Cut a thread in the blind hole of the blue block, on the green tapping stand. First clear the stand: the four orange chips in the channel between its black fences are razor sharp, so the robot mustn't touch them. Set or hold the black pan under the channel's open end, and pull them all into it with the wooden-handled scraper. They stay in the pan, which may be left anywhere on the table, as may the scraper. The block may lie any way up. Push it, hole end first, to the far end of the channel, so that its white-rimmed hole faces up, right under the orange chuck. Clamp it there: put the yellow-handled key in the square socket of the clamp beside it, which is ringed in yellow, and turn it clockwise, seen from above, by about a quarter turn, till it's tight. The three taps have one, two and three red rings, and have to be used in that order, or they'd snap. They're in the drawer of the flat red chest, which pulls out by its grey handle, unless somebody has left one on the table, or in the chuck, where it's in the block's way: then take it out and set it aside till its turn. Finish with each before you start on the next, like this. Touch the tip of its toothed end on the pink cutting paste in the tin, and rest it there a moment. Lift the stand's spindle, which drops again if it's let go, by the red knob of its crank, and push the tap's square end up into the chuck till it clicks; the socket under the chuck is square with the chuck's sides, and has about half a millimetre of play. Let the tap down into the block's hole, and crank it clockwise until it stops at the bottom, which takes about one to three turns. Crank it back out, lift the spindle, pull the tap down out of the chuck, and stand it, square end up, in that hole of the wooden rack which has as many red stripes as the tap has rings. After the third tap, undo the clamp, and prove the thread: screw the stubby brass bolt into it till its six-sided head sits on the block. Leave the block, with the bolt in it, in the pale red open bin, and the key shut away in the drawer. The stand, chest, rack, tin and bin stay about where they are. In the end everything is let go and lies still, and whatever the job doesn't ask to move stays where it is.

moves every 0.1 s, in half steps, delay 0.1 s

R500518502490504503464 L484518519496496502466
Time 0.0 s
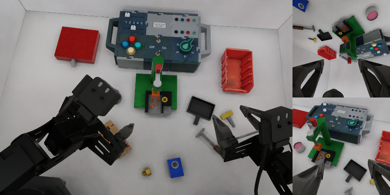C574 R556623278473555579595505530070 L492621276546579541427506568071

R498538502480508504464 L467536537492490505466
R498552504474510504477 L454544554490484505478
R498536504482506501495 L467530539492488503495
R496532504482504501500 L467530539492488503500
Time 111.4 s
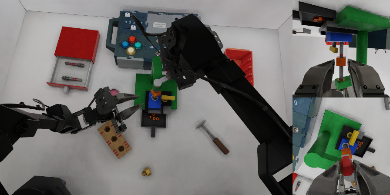C574 R525641308500600500533500406020 L504669298588527540459501591025

R467510439
R450510430500494500490
R445510436500492500490
R433510437500492500490
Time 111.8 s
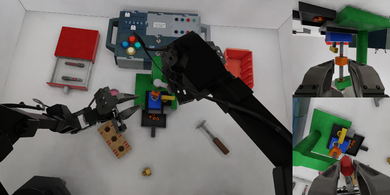C574 R525642299501600500531500405020 L504669298588527540459501591025

R425510442500492502490
R430508458
R435508469
R435510485496494498490
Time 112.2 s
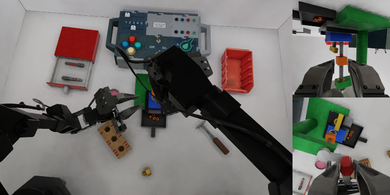C574 R517642295500600503531502405020 L504669298588527540459501591025

R434512501496492498490
R450510528496492500490
R468510551496494500490
R492510569
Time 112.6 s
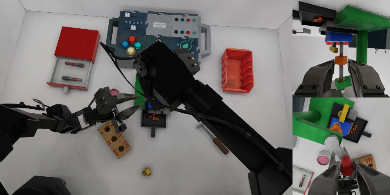C574 R509642298500600501534501406020 L504669298588527540459501591025

R513510581
R526510572
R548510576
R563508581502506498490
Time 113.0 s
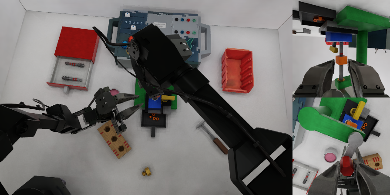C574 R506642306498600500537500407020 L504669298588527540459501591025

R566506575502508496490
R569508559500508496490
R557506539498504496490
R531506515
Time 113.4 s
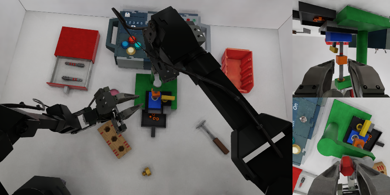C574 R516642315500600499535499406020 L504669298588527540459501591025

R533506509
R533508507
R528508502
R530506498
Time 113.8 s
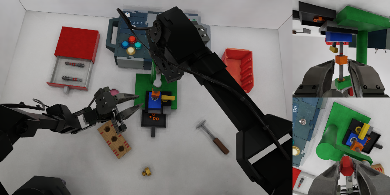C574 R518642314499600500536500407020 L504669298588527540459501591025

R530508494
R529506490
R527506488
R525506486
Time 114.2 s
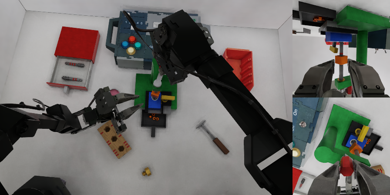C574 R520642314498600502535502406020 L504669298588527540459501591025

R527504486498502494490
R521506486496500494490
R515506491
R513504491
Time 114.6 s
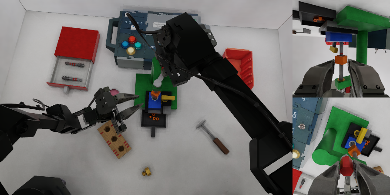C574 R521643313498600503534503406020 L504669298588527540459501591025

R513506491
R513504491
R513506491
R513504491
R513504491
R513504491
R485506489
R459506489496500496490
R437508487496500496490
R410510485
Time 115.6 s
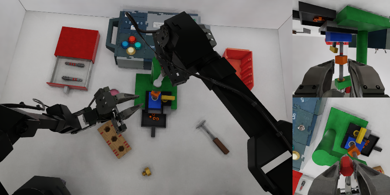C574 R521642313500600502532502405020 L504669298588527540459501591026

R394508475498494498490
R376508462498490500490
R383508445498488502490
R404508434498488502490
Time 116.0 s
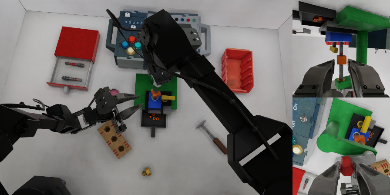C574 R510642312502600501530500405020 L504669298588527540459501591026

R458508447500494502490
R475506444500494504490
R497508438500492504490
R526508446500494502490
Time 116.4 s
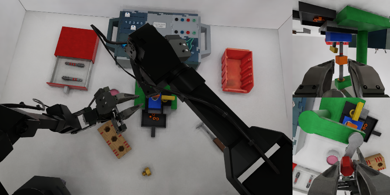C574 R506642304501600501532500405020 L504669298588527540459501591026

R553508464
R573508480
R570508496
R583510513
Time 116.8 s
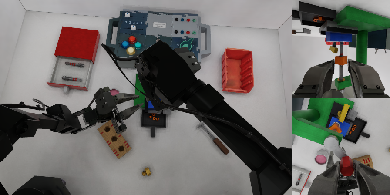C574 R513642295499600500536500407020 L504669298588527540459501591026

R594510526
R585508531502506498490
R578508540502506498490
R563510535
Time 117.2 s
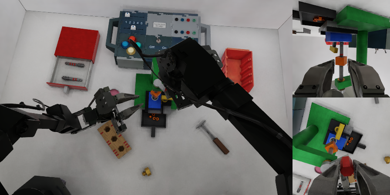C574 R525642299499600501535502406020 L504669298588527540459501591026

R551508540
R552508550498506496490
R531508558498508494490
R509510559498508494490
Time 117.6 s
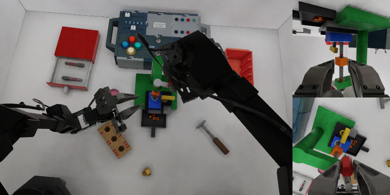C574 R526641303497600501537502407020 L504669298588527540459501591026

R480508552498506494490
R453506542500504496490
R454508526
R435508511
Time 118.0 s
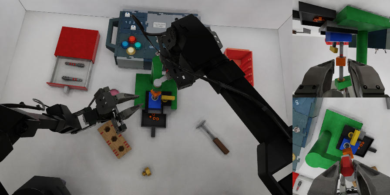C574 R524642311499600500533500406020 L504669298588527540459501591026

R414510501
R411506495
R402508478498492500490
R389508463498492500490
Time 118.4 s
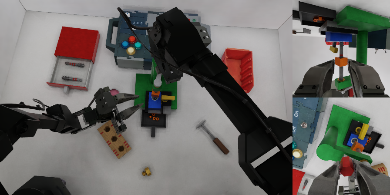C574 R517641314500600502530501405020 L504669298588527540459501591026

R407508462496490500490
R424506454496490500490
R443508465
R456506455
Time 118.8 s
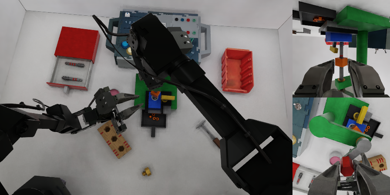C574 R507641309502600499532499405020 L504669298588527540459501591026

R465508443502492502490
R489506437502492504490
R520508444500494502490
R547506460
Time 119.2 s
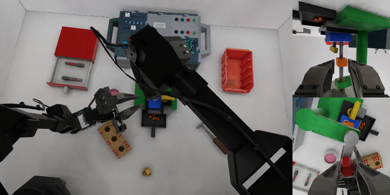C574 R507641301500600500533500406020 L504669298588527540459501591026

R570508474
R566506493
R579508510
R592506523
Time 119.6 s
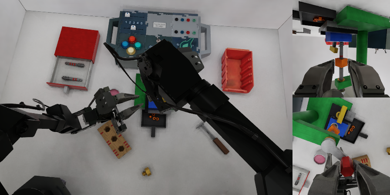C574 R513641295499600499537499407020 L504669298588527540459501591026

R585508527502506498490
R583508539504508498490
R572508540
R553506538
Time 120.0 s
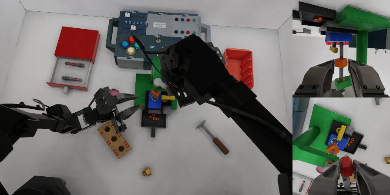C574 R525640299498600501535502406020 L504669298588527540459501591026

R552506546
R537506555498506494490
R517510559498508494490
R486510555498506494490
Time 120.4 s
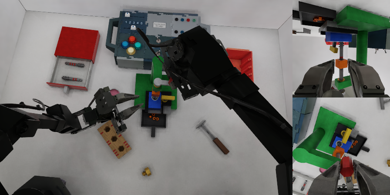C574 R526640305498600501537501407020 L504669298588527540459501591026

R462506549500504496490
R443506541
R430506532
R429504516
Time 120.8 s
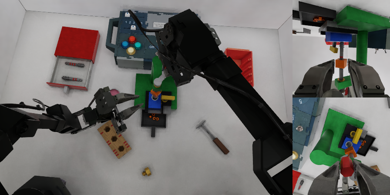C574 R522640313500600500533500406020 L504669298588527540459501591026

R432506506
R450494498 L510492503498500504500
R466486497 L521482510498500506500
R478472496 L531472512498500506500
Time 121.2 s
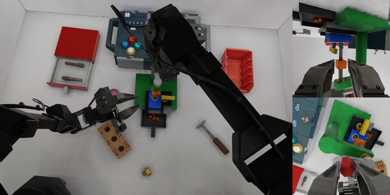C574 R515639314500600500533501406020 L504669299587530540458502590026

R484466497 L539464515502502506500
R482464497 L544472518
R482468497 L544480520
R484476497 L540486521
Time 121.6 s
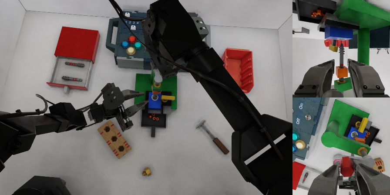C574 R515633314500600500533500406020 L509667300586534539458502591026

R484488497 L529486516
R484494497 L525492512
R482500495 L523494512
R482502495 L525496510
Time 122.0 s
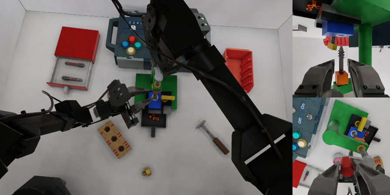C574 R514631314500600500533500406020 L512665303586533540458500591026

R486502497 L525498510
R492502499 L525498510
R496500500 L525498510
L521498508
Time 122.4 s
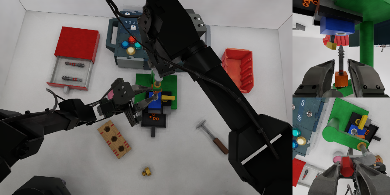C574 R513631314500600500534500406020 L515665304586533540458500591026

L514498505
L512498505
L510496505
L510498503
L510498503
